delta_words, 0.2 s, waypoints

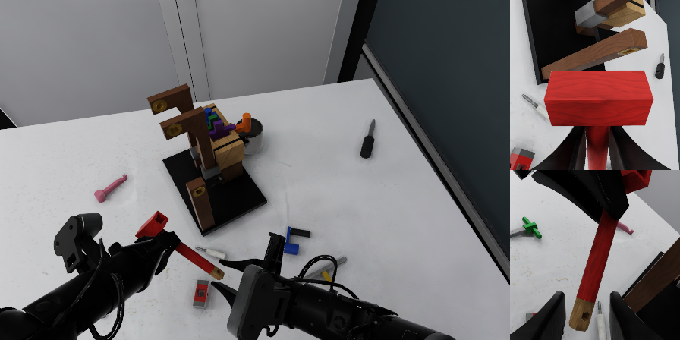R -48 487 148, -81 39 44, 31 -36 88, 28. L -138 463 189, 41 57 71, 67 -72 18, 16. Camera 646, 0 81 58, 100 0 0

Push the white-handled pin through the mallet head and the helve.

R left 12 down 28 away 18 tipnear 11 ccw 1 tipright 4 open 1 L left 21 up 8 near 2 tipaway 11 cw 3 tipleft 7 close 16
